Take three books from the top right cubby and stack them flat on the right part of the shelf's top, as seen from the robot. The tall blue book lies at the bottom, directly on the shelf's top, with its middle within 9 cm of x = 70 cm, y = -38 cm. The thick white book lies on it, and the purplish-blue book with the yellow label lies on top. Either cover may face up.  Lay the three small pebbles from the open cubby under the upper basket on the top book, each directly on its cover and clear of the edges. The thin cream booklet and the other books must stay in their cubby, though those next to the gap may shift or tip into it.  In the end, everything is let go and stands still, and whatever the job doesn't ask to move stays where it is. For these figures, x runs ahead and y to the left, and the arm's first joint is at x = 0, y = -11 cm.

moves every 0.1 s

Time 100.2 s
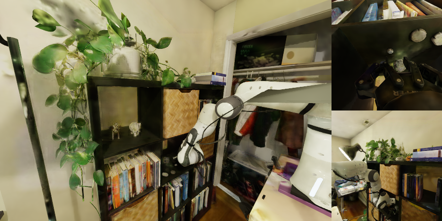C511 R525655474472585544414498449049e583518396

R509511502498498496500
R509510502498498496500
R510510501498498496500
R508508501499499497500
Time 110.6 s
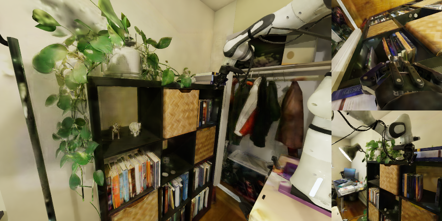C511 R602491487477592533406488468022e646423349

R523423523505505496490
R523423523505505496490
R522425525505505496490
R521427529505506496490
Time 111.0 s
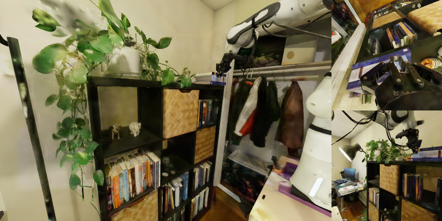C511 R607470492480590539405491472022e646423349

R513441540504505496490
R506452551504504495490
R497471557503503495490
R492485560502502495490
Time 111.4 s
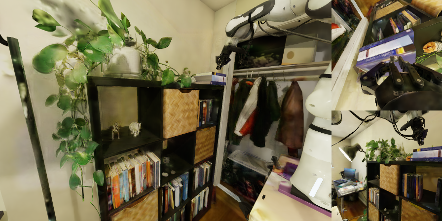C511 R609453503482587545403493476022e643424358

R489494559501502495490
R492496547500501496490
R492495546501501496490
R493493545501501496490
